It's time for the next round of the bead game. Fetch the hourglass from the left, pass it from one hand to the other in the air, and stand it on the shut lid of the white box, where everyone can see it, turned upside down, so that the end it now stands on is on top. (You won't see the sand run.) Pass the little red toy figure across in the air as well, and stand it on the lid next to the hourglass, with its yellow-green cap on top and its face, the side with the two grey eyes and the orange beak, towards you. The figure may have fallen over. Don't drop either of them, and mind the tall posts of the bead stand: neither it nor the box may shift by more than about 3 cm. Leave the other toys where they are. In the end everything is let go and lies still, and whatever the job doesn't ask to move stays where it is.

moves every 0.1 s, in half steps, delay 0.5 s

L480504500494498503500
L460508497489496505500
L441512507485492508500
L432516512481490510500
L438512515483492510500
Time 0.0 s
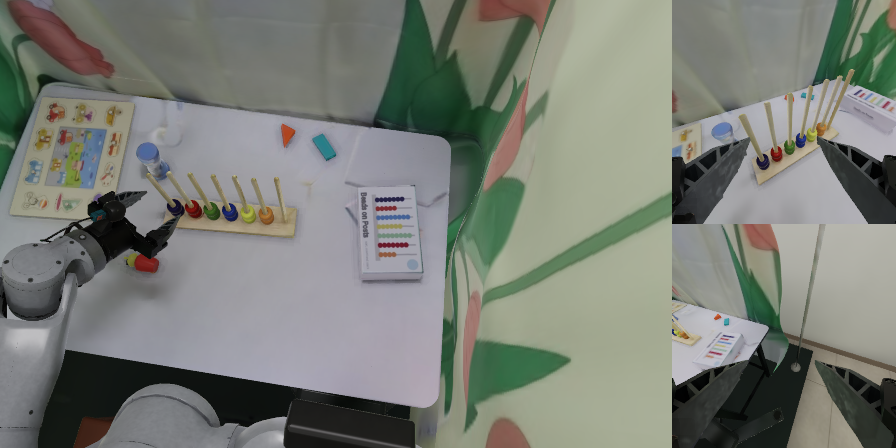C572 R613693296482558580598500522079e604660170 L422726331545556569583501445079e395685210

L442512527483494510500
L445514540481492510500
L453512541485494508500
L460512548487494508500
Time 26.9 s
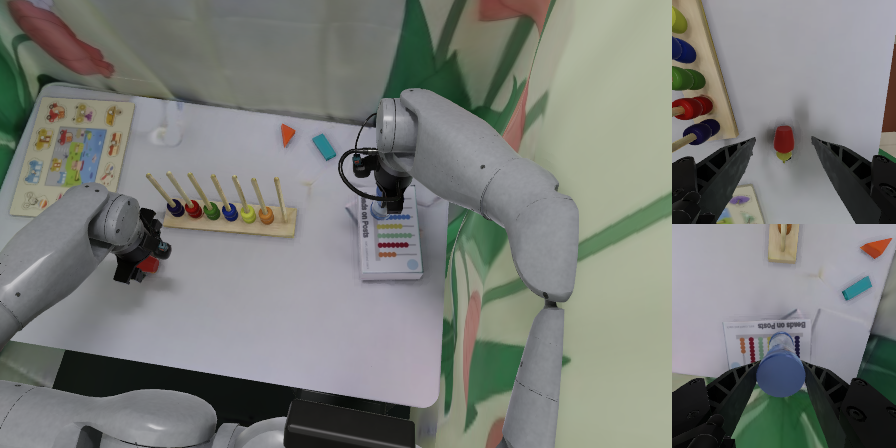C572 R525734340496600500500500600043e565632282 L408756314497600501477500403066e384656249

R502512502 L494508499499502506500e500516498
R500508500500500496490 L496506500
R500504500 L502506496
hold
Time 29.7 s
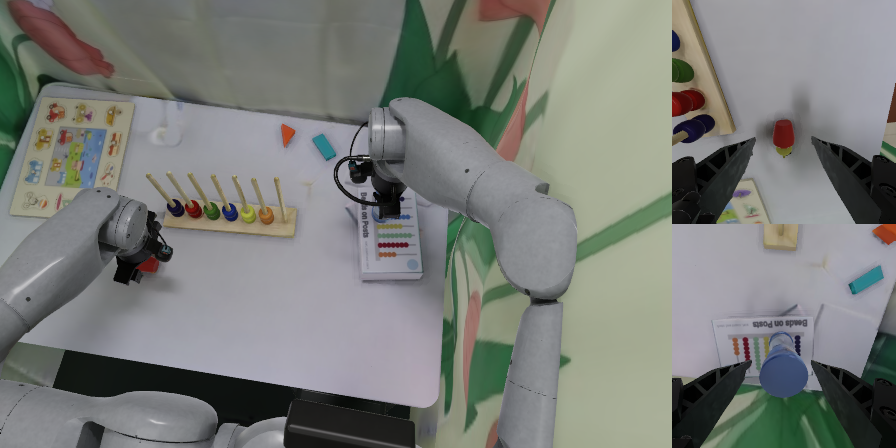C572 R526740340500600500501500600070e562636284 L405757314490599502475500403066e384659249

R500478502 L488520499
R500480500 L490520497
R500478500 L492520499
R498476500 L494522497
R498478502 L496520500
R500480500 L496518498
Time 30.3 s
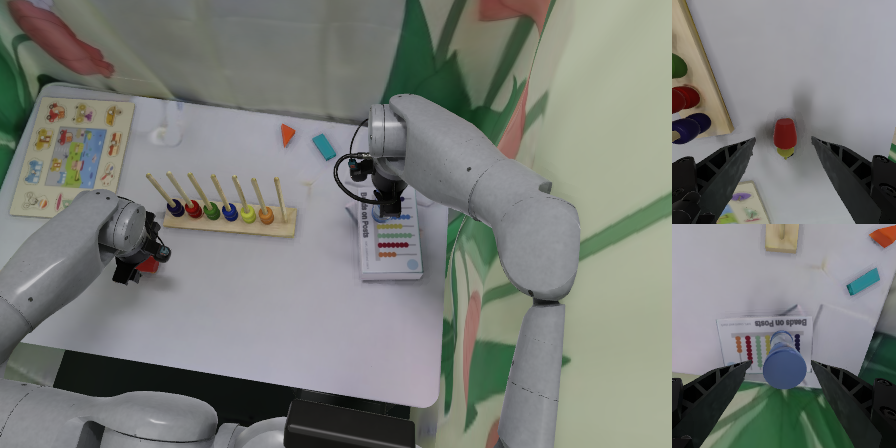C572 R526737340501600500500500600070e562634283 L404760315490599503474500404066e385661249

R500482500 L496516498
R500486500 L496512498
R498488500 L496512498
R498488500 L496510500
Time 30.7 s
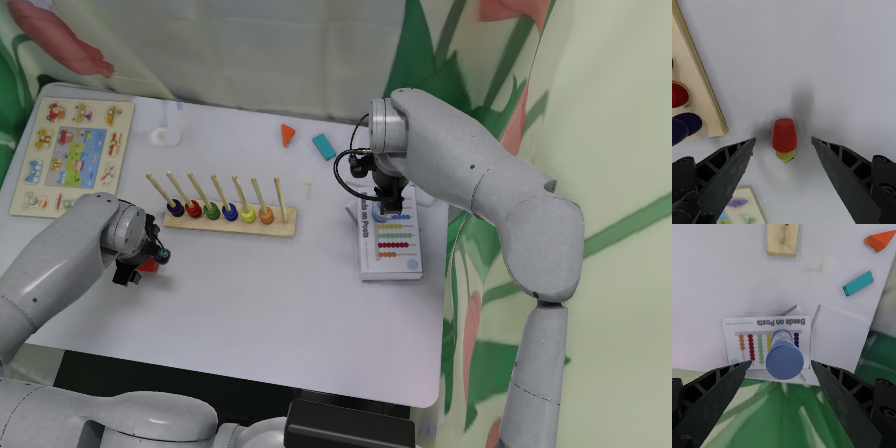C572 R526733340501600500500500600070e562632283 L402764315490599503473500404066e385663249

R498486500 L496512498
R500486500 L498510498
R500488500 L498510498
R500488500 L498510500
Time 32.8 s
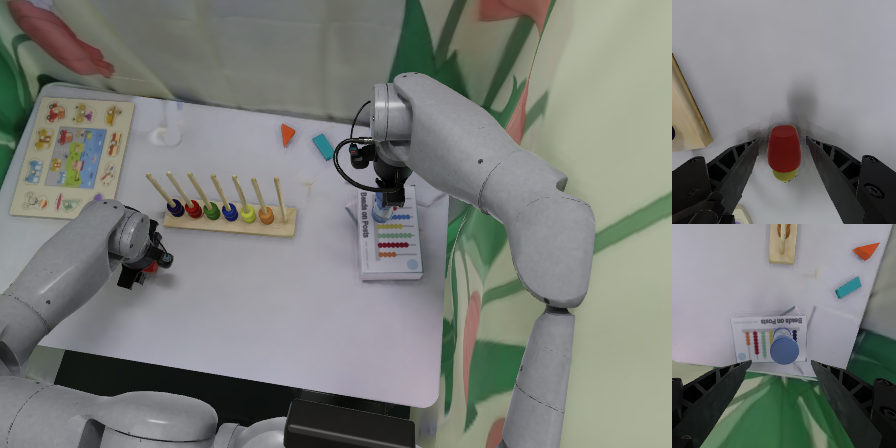C572 R526724340500600500500500600070e563626281 L401772315490599503473500404044e386669250

R498500498504498500500 L500488498
R495502495506496501500 L500476498
R493502493506494501500 L498468502
R495502495508494499500 L498468502
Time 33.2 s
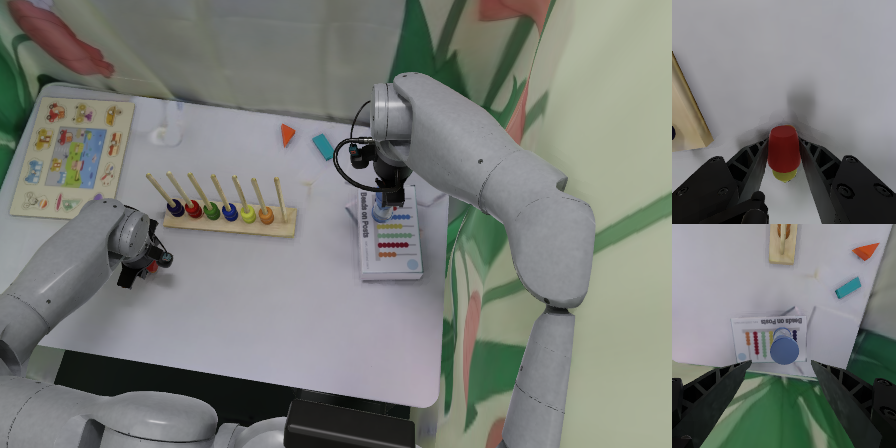C572 R526724340500600500500500600070e563626281 L401772315490599503474500404031e386669250

R495502493510494499500 L500468500500496500490
R493502491510492501500 L502470496498490498490
R491502491512492501500 L504470497498488496490
R491502493512492499500 L502470496498490496490
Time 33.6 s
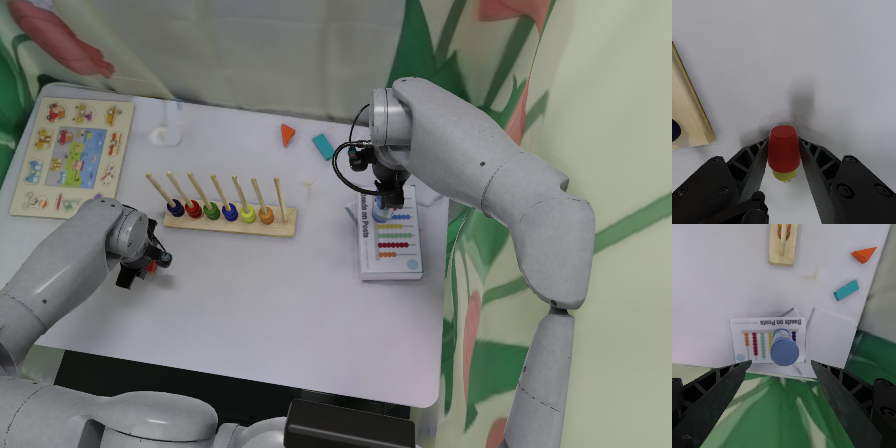C572 R525724340500600503499497600070e564625280 L401770315490600502474500404031e386667250

R491504491510492499500 L502468496498490498490
R493504493510492499500 L502472496500490498490
R489504489514490500500 L507474495500486496490
R486504486518488500500 L507474489497480494490
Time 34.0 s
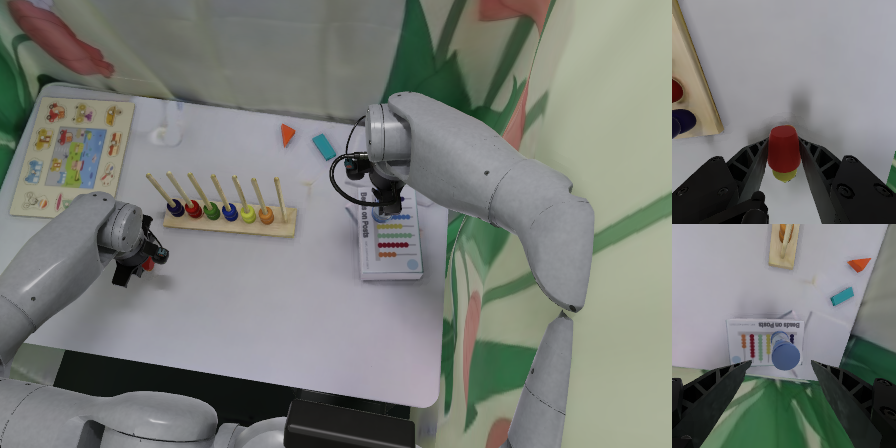C572 R523725339499599511494489599070e566624279 L402764314492600501478499402031e385663249

R484504482520486502500 L507474489497478492490
R489504489512490501500 L503482494498486496490
R490504487512490499500 L503482494498484496490
R485504490520488500500 L509478489497478494490
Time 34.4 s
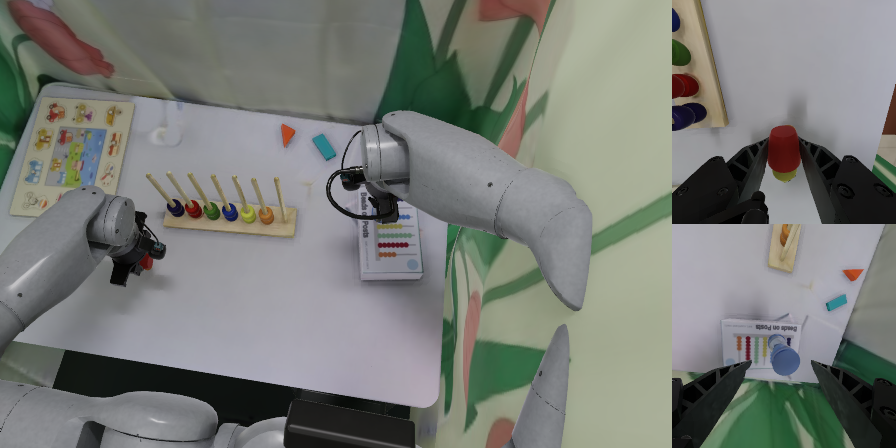C572 R521725338499598519489481597070e569622278 L403758313495600499486498401031e384658249

R482506482520486500500 L505476489497478494490
R482508482520486500500 L511478489497478492490
R480508479520484500500 L511476491497476494490
R483510478518484500500 L513476492497476494490
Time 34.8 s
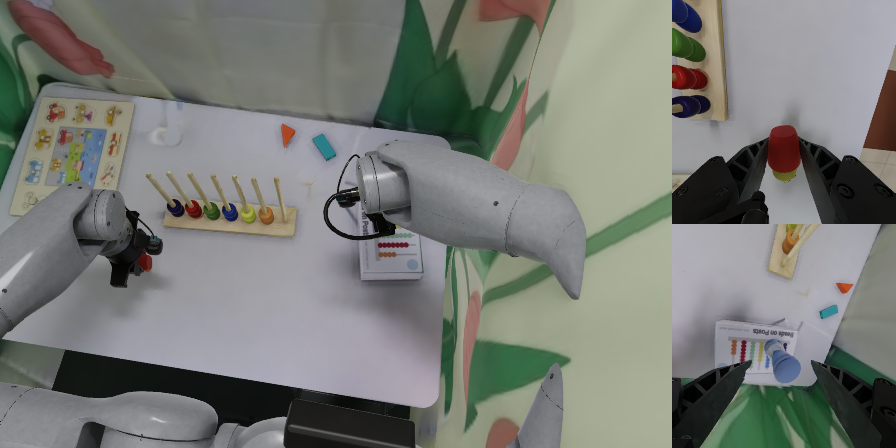C572 R519726335496595531481469593070e572622276 L405754311500600497500497400031e384653248

R484510480518486500500 L519480496499478494490
R486510482516488500500 L520482500499480494490
R484510482514488502500 L524484501497482492490
R488508484512490501500 L520486502497486494490
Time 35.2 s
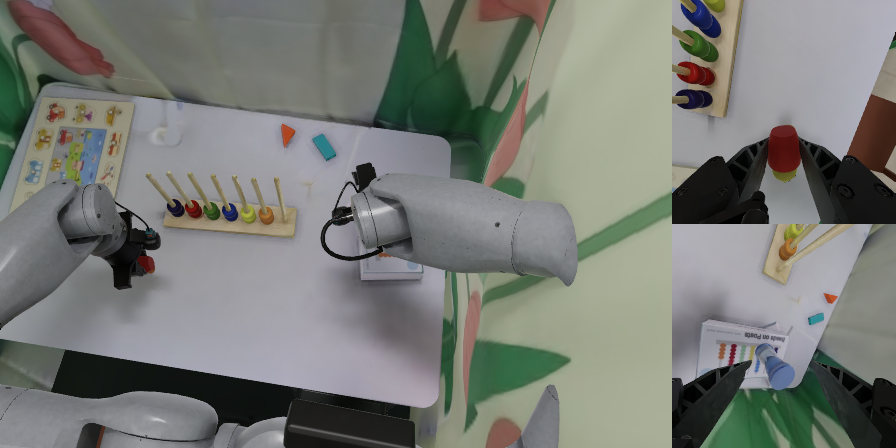C572 R515726334493589545473455585070e575622275 L407750308507600494517493402031e384648248

R492510485512492499500 L522488503499486494490
R490508487514490500500e487500505 L528488505499484494490
R488510484512490499500e483498506 L526490505497484494490
R488508484512490499500 L529490508499484492490
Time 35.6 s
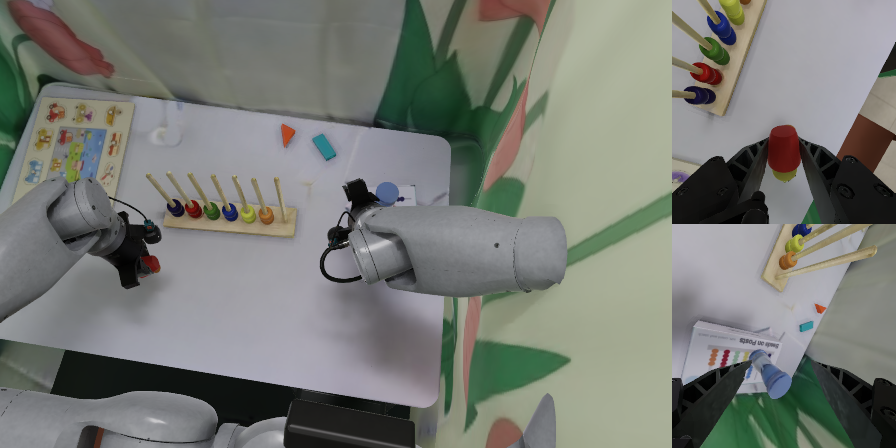C572 R512727331487582556465443575070e576624275 L412746307513599494532490406031e384644247

R489506489510492499500 L523492507499488494490
R492510487508492499500 L522492505498490496490
R489506489510490501500e483500506 L529492510499488494490
R490508485510490501500e479498508 L531490510499488494490
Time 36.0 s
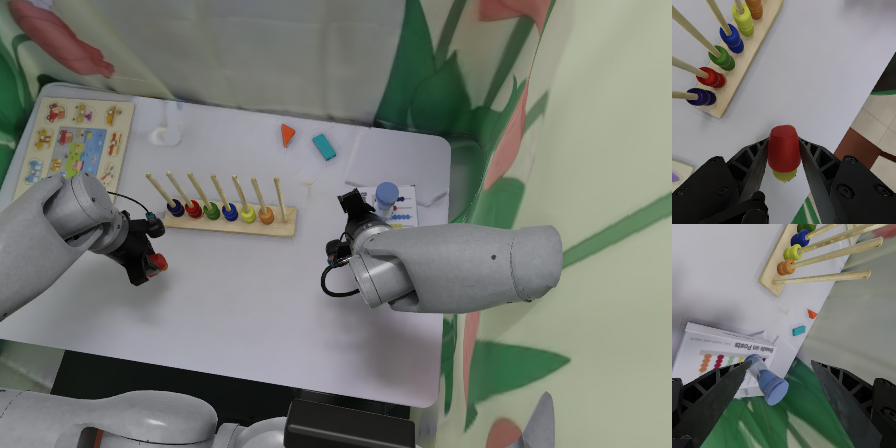C572 R509728329483576563461436566070e576626276 L416744307518598493542486410031e384644247

R490506487512490499500 L533492510499488494490
R490508487512492499500 L531492510499488494490
R491510489506494499500 L523494509501492494490
R491508489506494499500e477498507 L521494509500492496490
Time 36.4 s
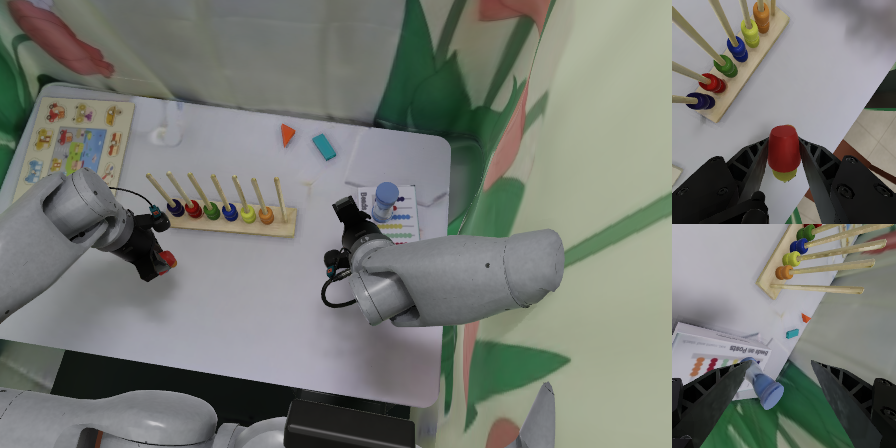C572 R507728328479570568458430558070e575627277 L421742308522597493550483415031e384646247

R491504491510492499500e471496509 L525494507498490496490
R490506487510490499500 L533492510499490494490
R490508487510492499500 L533492512499488494490
R490508487510492499500 L533492512499488494490
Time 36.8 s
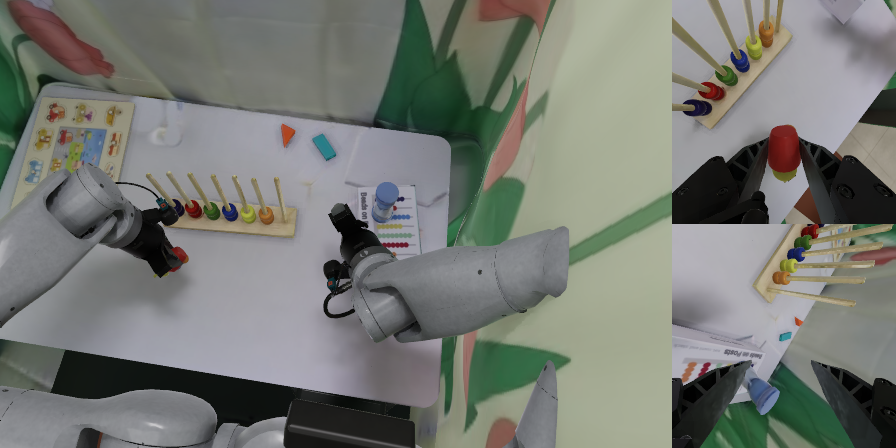C572 R505729326475564573455426550070e573628279 L426741309527596494556479420031e384648247

R490510487508492501500e471502509 L529492510499490494490
R491508489508494501496e465498508 L531494510499490494490
R489504489508492497500 L531494510499490494490
R489506489508492499500 L533494510499490494490
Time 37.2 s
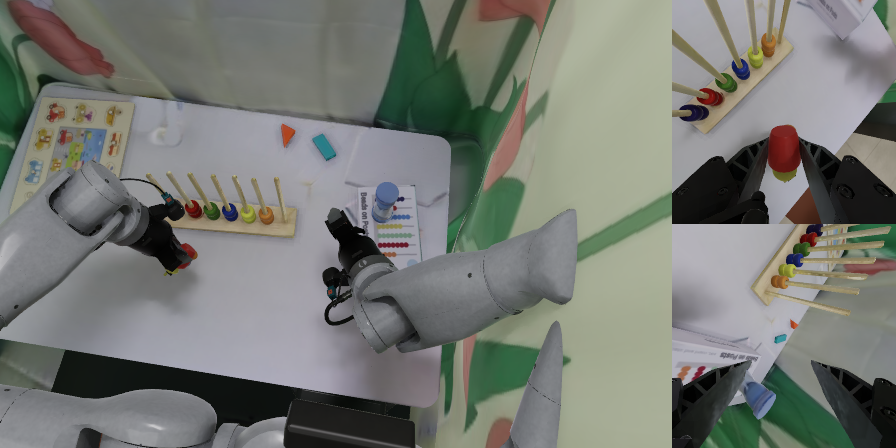C572 R504729325472558576453422542070e569628280 L431740311530595495562477425031e384651248

R489506489510492501500 L531494512499490494490
R491508489510492499500e469508508 L533494512499490494490
R491508489508492499500e461502507 L531494512499490494490
R491506491506492499500 L523494507498494496490
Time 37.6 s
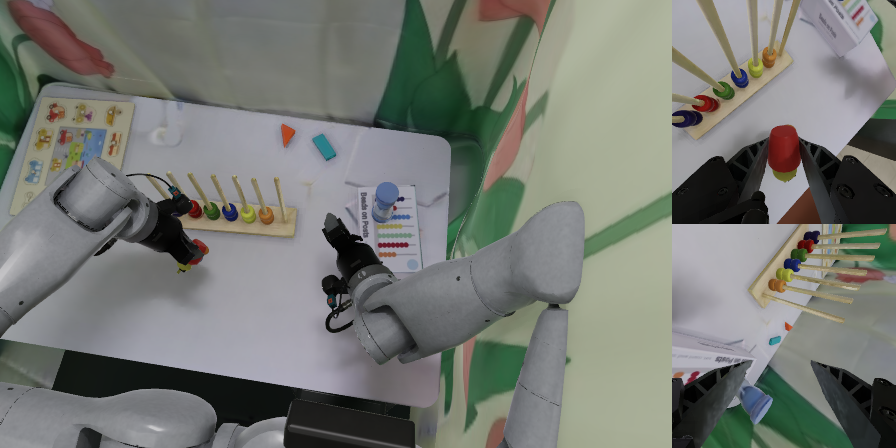C572 R502729324468553579452419535069e566630281 L436739312533594496566474430031e384653249

R493504493506494499500 L523494509498494498490
R491504493508494499500e469508506 L527494511498490498490
R491506491510494501500e461508507 L531492512497490496490
R489506491510492499500 L531492514497492496490
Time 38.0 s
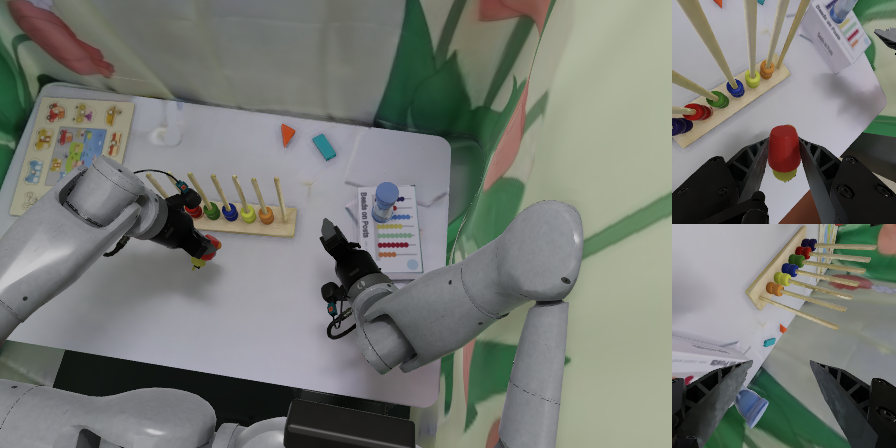C572 R500730322464547581450417526067e562632283 L443738314538592498571469437031e384656250

R489508489508492499500 L530492516498492498490
R491506491508492501500 L528492516498490498490
R491506491508494501500e467510504 L529492512498492496490
R493506493508494499500e461508503 L529494510498494496490
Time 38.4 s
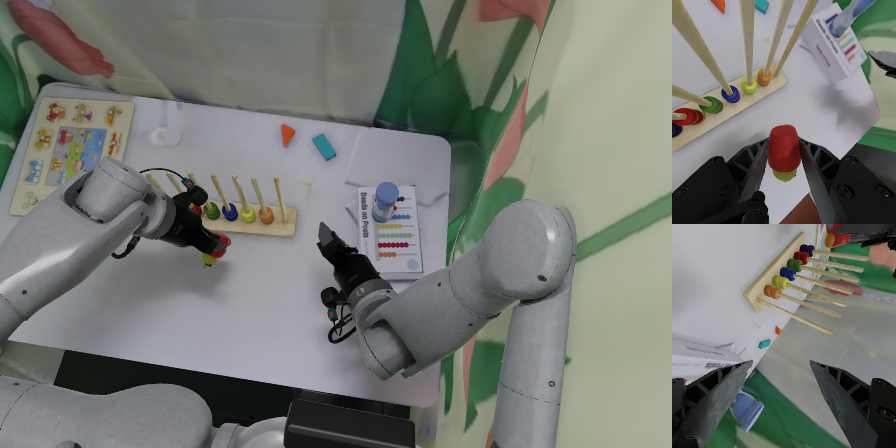C572 R499730321461542582449416519067e558634284 L447738316542591500574466442031e385656251

R487506490508492499500 L529496510498492496490
R491506491508494499500 L531494512499492494490
R491506491508494499500 L531494512499492494490
R491506491508494501500 L531496512498490496490
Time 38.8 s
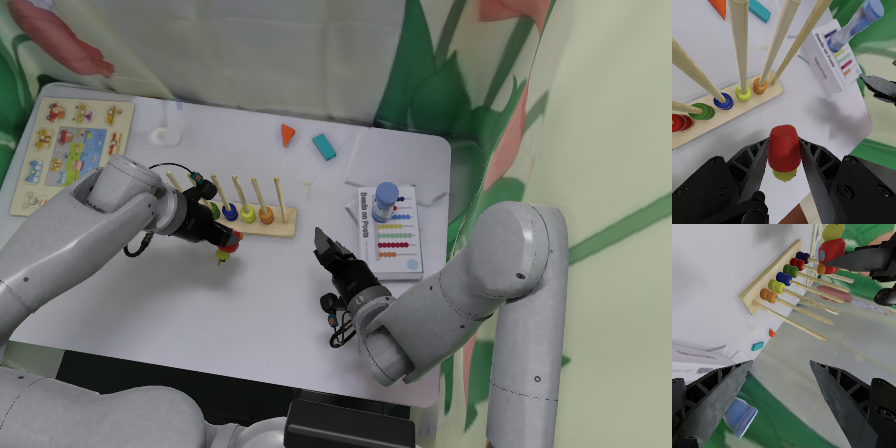C572 R497730319457537583449415511067e555636285 L452737318544590501577463448031e386656254

R491506491508492501500 L531498510500490496490
R493506491508492501500e492520503 L531496508498492496490
R495506495506496499500 L522496505
R495506495506496499500 L523496509500496496490
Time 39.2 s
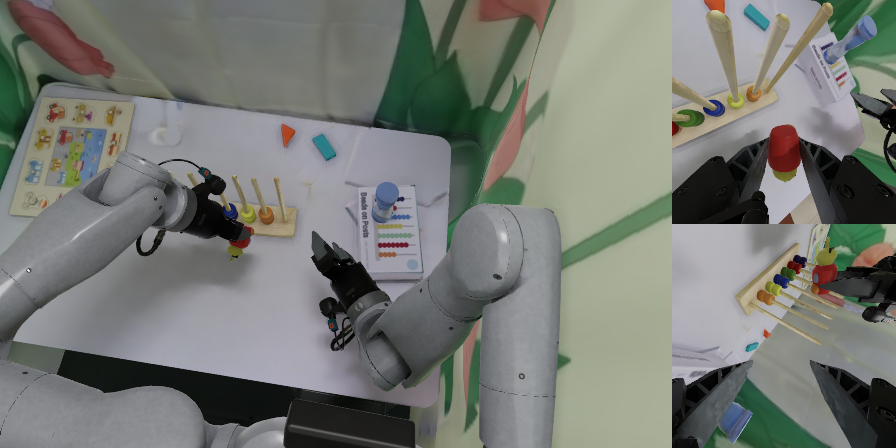C572 R495731318454531583448414503067e550639286 L459736320547588502579459454031e386657257

R491504495508494501500 L525496513501492494490
R491506495508494501500 L529496512499490494490
R489506495508494501500 L531498510498492496490
R489506493508494499500 L531496510498492496490
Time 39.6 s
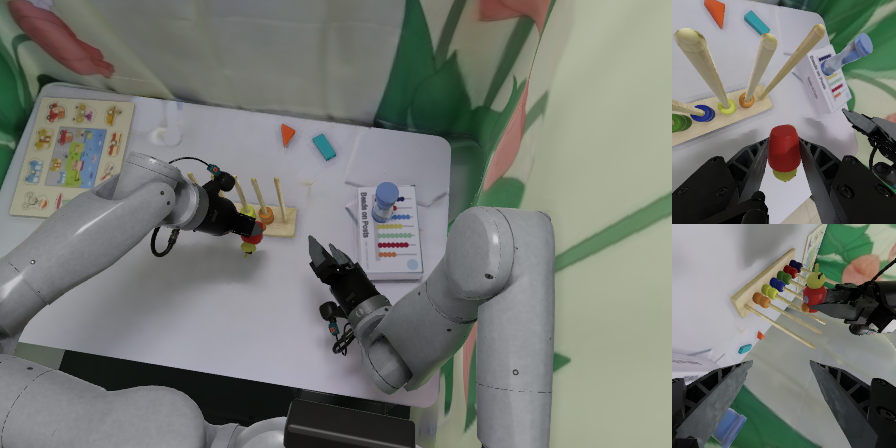C572 R494731317450525583449414495067e549643286 L464736321549587504581457459031e387658259

R489506493508494499500 L531496510498492496490e508496517
R491504495508494501500e514524502 L531496510498492496490e508496517
R493504495506494501500e518522500 L525496509498494496490
R493506505504498500500 L527496509498494496490
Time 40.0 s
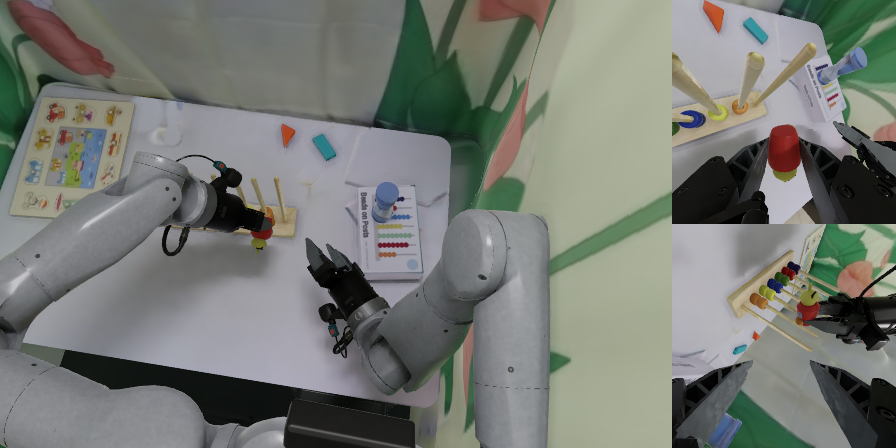C572 R492732316447521582449415489067e549646287 L469735324551585507581454465031e388659261

R486506512 L527498511498492496490
R480504512504496500500 L527496509498492496490
R481502510504496500500 L523498509498494496490
R485504508504498500500e504512500 L521498507500494496490
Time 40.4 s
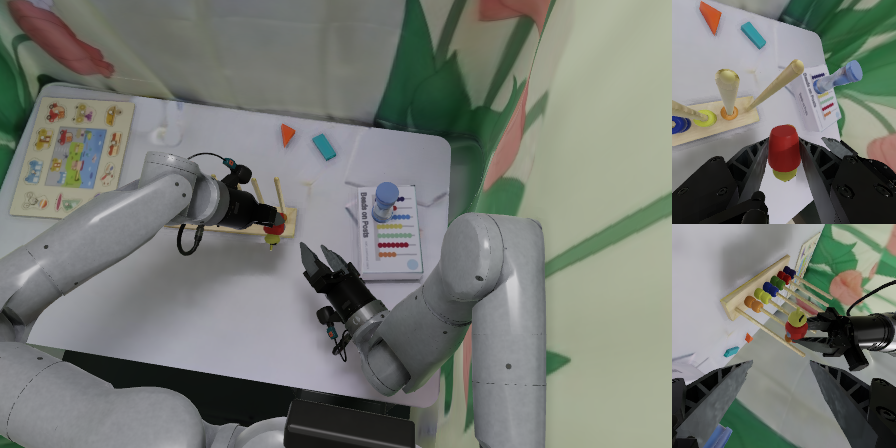C572 R490732315443516581450416481067e549650287 L474735326554584509582451471031e390660264

R487504508e508514499 L519500506500494498490
R491504509502498502500 L520500502498496498490
R491502507 L518498504
R491504507 L510500503
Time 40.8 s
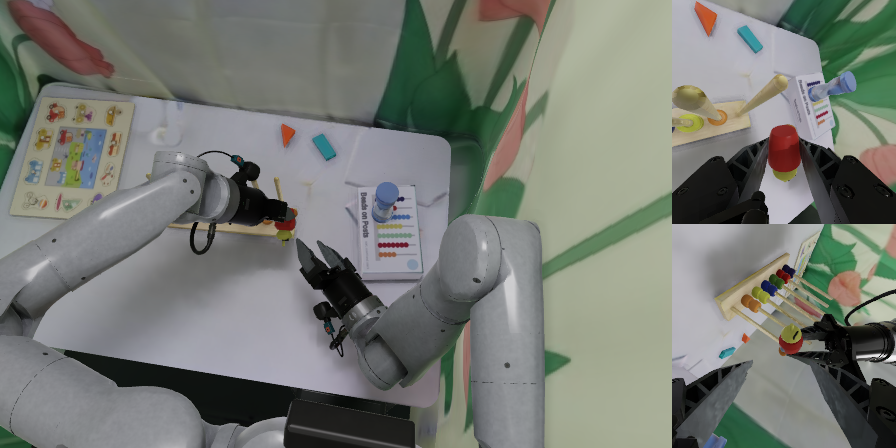C572 R488733318443514581450416478067e549652287 L479734328555582511582448476031e391661266

R491504507 L504500502
R491502507
R491502507e504504500
R491502507e506504501
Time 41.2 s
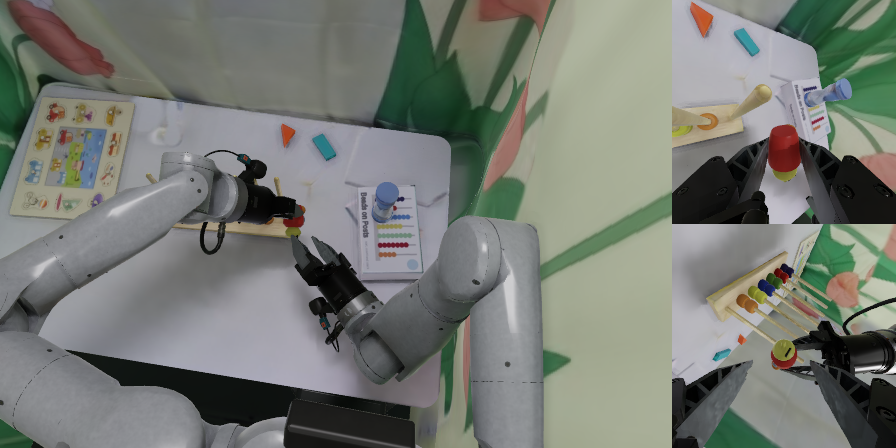C572 R486733320441512580451416476067e549653287 L483734329557581513582447479031e392661268

R495502507
R493502507
R491500505
R491500505
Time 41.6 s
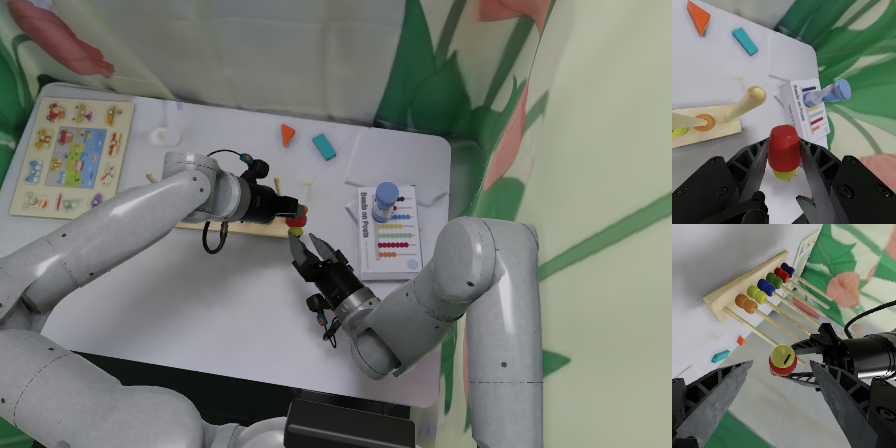C572 R484734321441512580451416476067e548654287 L484734329557581513582446479031e393662269

R491500507
R491500507
R491500507
R491500507
